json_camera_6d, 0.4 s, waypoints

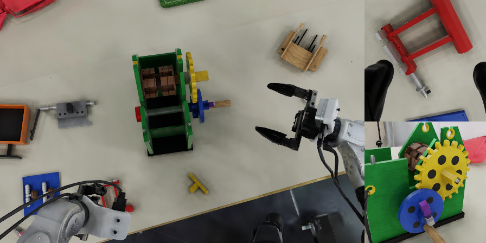R 156 -23 701, -95 -32 -3, 31 -92 25, 81. L -163 166 741, 13 10 99, -28 96 -6, 53. Camera 835, 0 -25 -97
{"right": {"position": [0.156, -0.023, 0.701], "rotation": [0.106, -0.227, -0.968, 0.307, -0.919, 0.249], "gripper": 0.081}, "left": {"position": [-0.163, 0.166, 0.741], "rotation": [0.952, 0.265, -0.154, -0.277, 0.959, -0.059], "gripper": 0.053}}

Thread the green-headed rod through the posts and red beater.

{"right": {"position": [0.156, -0.023, 0.701], "rotation": [0.105, -0.226, -0.968, 0.307, -0.919, 0.248], "gripper": 0.082}, "left": {"position": [-0.174, 0.160, 0.733], "rotation": [0.948, -0.207, -0.241, 0.161, 0.966, -0.200], "gripper": 0.054}}
